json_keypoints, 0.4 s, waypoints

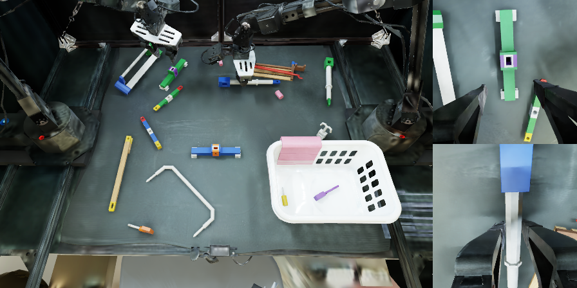R 215 -74 20, 0 4 -100, 100 2 0, 14. L 247 177 100, 24 -11 -97, -44 -90 -1, 48. Camera -399 -5 674, 50 2 -87, 1 -100 -2
{"right": {"points": [215.6, -78.5, 139.7, 198.2, -74.2, 19.8, 232.6, -73.6, 19.8]}, "left": {"points": [218.9, 189.7, 215.8, 232.2, 146.1, 99.7, 262.1, 207.3, 100.1]}}

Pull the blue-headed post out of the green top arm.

{"right": {"points": [214.9, -79.9, 133.7, 205.4, -74.0, 13.8, 225.4, -73.8, 13.9]}, "left": {"points": [216.7, 189.4, 214.8, 231.5, 145.5, 99.0, 261.6, 206.7, 99.7]}}
